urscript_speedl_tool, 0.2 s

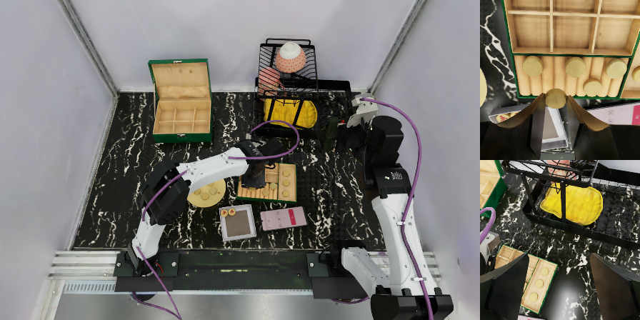R 247 640 471, -29 29 91, 96 8 28, 72. L 31 883 415, 2 95 33, 100 0 -7, 25. Camera 950, -1 86 51, 100 1 0

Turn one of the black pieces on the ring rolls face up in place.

speedl(in_tool([-0.116, -0.211, -0.012, 0.76, 0.40, 0.16]), a=5) # right
rq_move(35) # right
speedl(in_tool([0.015, -0.054, -0.102, -0.98, -0.34, -0.24]), a=5) # left
rq_move(213) # left
